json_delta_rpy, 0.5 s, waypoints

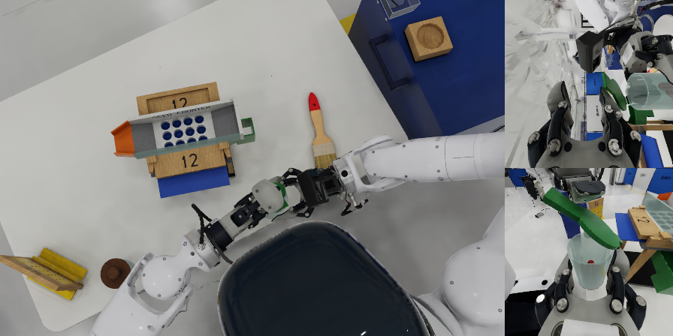R 304 -83 226, 22 97 -12, 98 -22 -1, 63. L 303 -87 343, 11 -99 0, 1 0 -100, 49. Camera 195 26 1299, 17 -11 -98, -52 -85 0

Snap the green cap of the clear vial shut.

{"right": {"position": {"x": 0.1, "y": 0.3, "z": -0.1}, "rotation": {"roll": 0.0, "pitch": 0.0, "yaw": -0.1}, "grip": 0.19}, "left": {"position": {"x": -13.2, "y": 1.7, "z": -36.9}, "rotation": {"roll": 0.1, "pitch": 0.5, "yaw": 0.2}, "grip": 0.43}}
